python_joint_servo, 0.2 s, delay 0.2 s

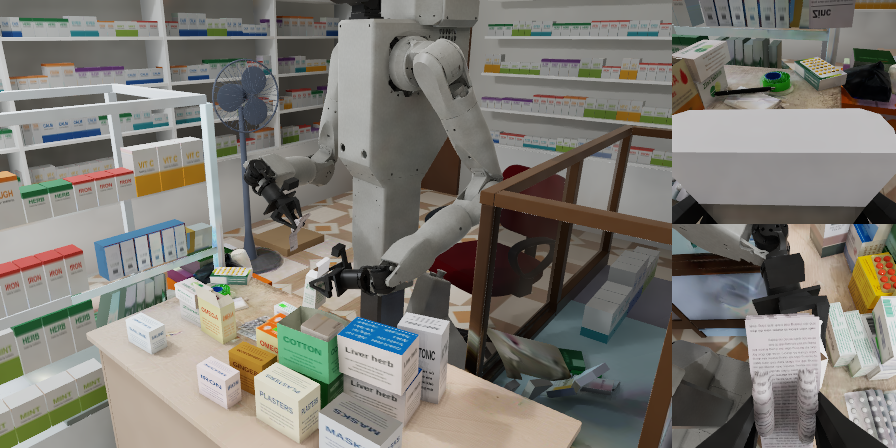R joints -4 -19 28 107 21 -21 89, 368 48 282, -29 73 -62, 95 30 -8, 33. L joints -27 11 3 -95 0 -16 59, 351 139 132, 48 -85 -22, -87 -49 0, 69. Torso joints -144. Base. Head 0 66. Camera 1055 1335 813, -51 -79 -34, -84 54 0
right.servo_j([-0.075, -0.325, 0.492, 1.872, 0.361, -0.374, 1.546])
right.gripper.move(0.033)
left.servo_j([-0.472, 0.189, 0.060, -1.652, -0.005, -0.279, 1.037])
left.gripper.move(0.069)
torso.move(-0.144)
base.move(0.000, 0.000, 0.000)
head.move(0.001, 1.155)

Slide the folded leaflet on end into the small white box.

right.servo_j([-0.139, -0.303, 0.568, 1.836, 0.193, -0.321, 1.499])
right.gripper.move(0.028)
left.servo_j([-0.473, 0.189, 0.060, -1.652, -0.009, -0.279, 1.037])
left.gripper.move(0.066)
base.move(0.000, 0.000, -0.001)
head.move(0.000, 1.156)
